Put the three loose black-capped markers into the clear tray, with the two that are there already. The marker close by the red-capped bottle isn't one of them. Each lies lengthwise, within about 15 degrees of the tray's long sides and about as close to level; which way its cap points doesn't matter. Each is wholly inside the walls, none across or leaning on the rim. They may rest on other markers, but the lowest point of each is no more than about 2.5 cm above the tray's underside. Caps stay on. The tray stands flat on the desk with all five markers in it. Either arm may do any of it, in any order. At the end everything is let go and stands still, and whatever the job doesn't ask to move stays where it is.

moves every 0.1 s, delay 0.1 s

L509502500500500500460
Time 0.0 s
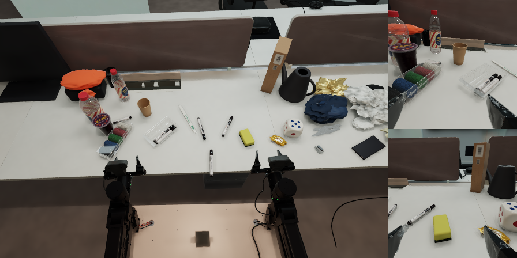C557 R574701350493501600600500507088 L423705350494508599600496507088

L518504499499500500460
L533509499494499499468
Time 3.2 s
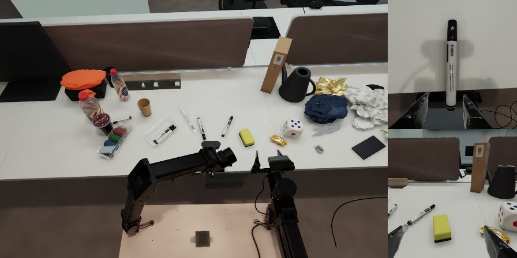C557 R574701350493501600600500507088 L515727347502592540600500495035

L506514522
L507521521
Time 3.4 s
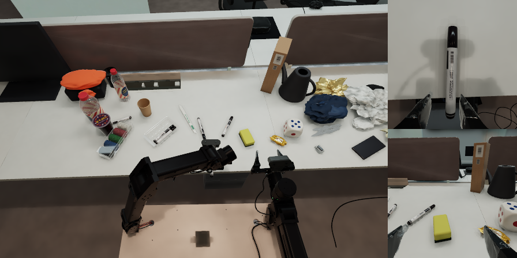C557 R574701350493501600600500507088 L516729351501592540600500496031

L507526516
L506526508
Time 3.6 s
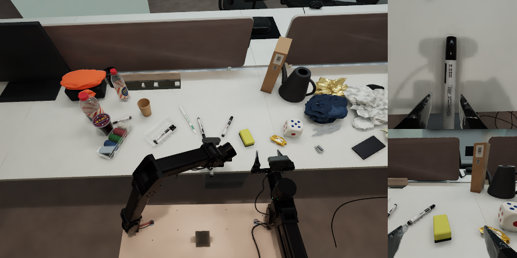C557 R574701350493501600600500507088 L516732354501591541600500496031

L504524503
L503517500
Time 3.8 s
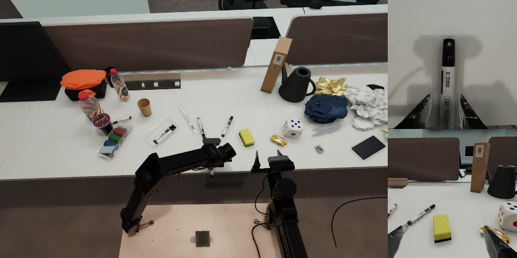C557 R574701350493501600600500507088 L517737356501591541600501496031

L503512500
L502508500
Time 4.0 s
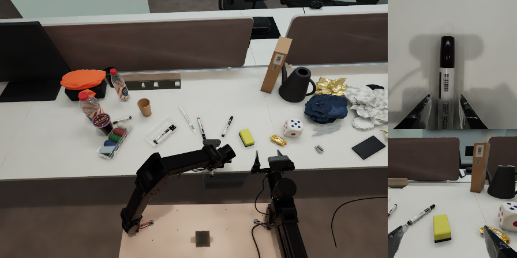C557 R574701350493501600600500507088 L517739356501591541600500496031

L501506499
L501504499
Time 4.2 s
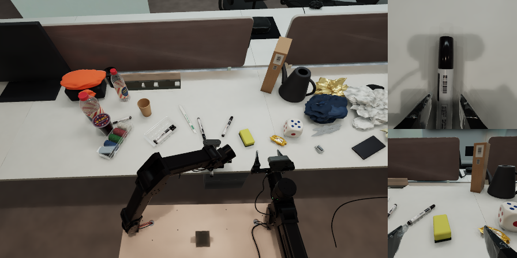C557 R574701350493501600600500507088 L517740356502591541600500496031

L501504499
L501504499
L501504499
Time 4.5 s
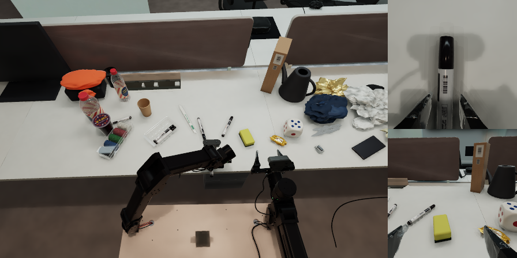C557 R574701350493501600600500507088 L517740356502591541600500496031

L500503499
L500502499
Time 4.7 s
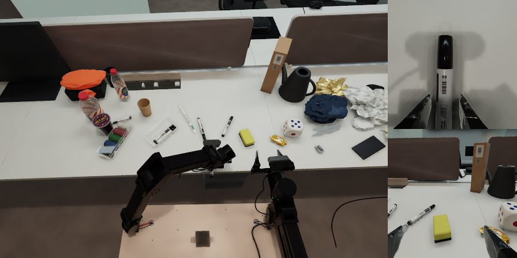C557 R574701350493501600600500507088 L517740356502592540600500495031

hold
hold
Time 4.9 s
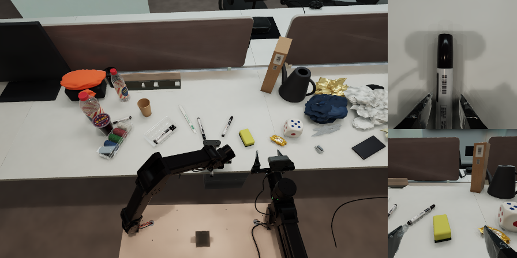C557 R574701350493501600600500507088 L517741356502592540600500495031

hold
L500500500500501500469
L500500500500501500469
